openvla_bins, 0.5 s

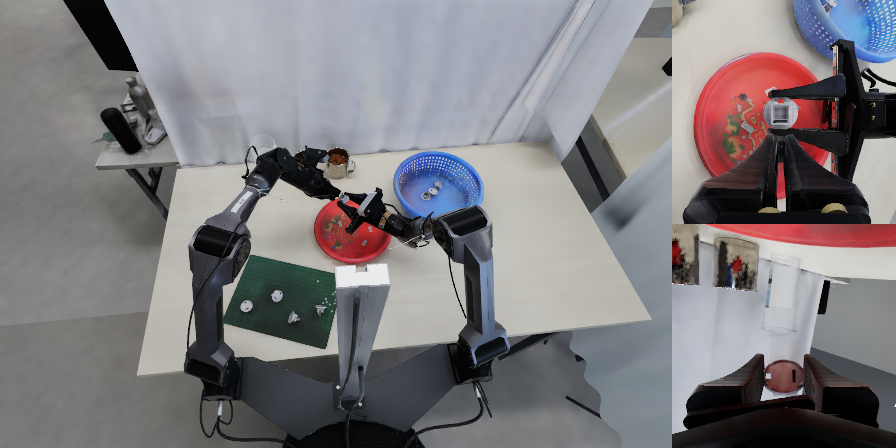R 26 -69 1035, -80 -43 43, -58 75 -33, 33. L -14 -82 988, 57 28 77, 72 28 -64, 8. Camera 972, 0 -53 -85

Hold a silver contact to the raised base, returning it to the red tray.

128 127 128 128 129 128 0 136 127 139 126 129 125 0
